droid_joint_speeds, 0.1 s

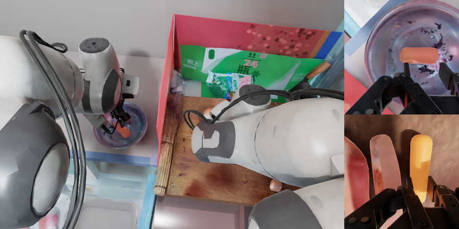R joints 34 20 -18 -137 14 157 -90, 488 -126 57, 1 0 -100, -100 -4 -1, 25. L joints -14 18 14 -130 -9 147 44, 538 251 94, -1 1 -100, 63 78 0, 47. Camera 112 0 882, 51 8 -85, 16 -99 0

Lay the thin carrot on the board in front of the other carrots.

[-0.02, 0.00, 0.01, 0.00, -0.01, 0.00, 0.00, 1.00, 0.00, 0.00, 0.00, 0.00, 0.00, 0.00, 0.00, 0.46]
